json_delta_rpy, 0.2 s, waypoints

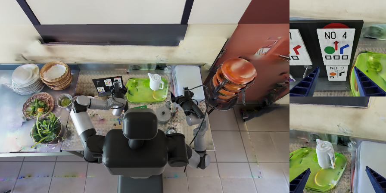R 438 -300 270, 92 29 -26, 30 -95 0, 103. L 556 161 146, 91 13 -39, 15 -99 1, 66. Camera -162 -31 1309, 47 -2 -88, -1 -100 2

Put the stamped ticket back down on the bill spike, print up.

{"left": {"position": {"x": 0.7, "y": 0.2, "z": -0.1}, "rotation": {"roll": 0.0, "pitch": -0.1, "yaw": 0.1}, "grip": 0.64}}
